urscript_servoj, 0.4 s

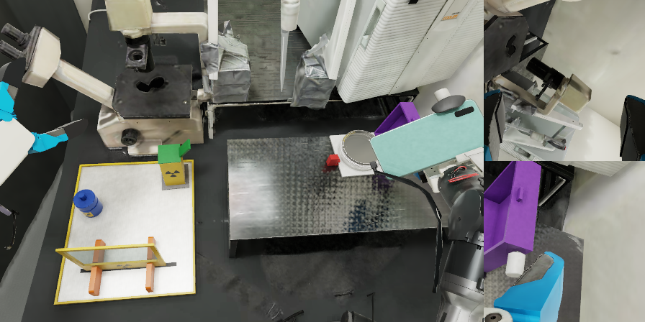R joints -30 55 -71 6 55 91, 304 -449 298, 67 -41 -62, -4 -85 52, 65. L joints 34 70 -73 -68 51 87, 453 265 382, 92 -36 -16, 32 44 84, 125. Camera -3 10 856, 50 -12 -86, -14 -99 6
servoj([-0.5212, 0.9670, -1.2330, 0.1062, 0.9526, 1.5840]) # right
rq_move(142) # right
servoj([0.5870, 1.2139, -1.2697, -1.1953, 0.8910, 1.5108]) # left
rq_move(39) # left

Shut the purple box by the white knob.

servoj([-0.5474, 0.9813, -1.2262, 0.1274, 0.9447, 1.5215]) # right
rq_move(160) # right
rq_move(38) # left
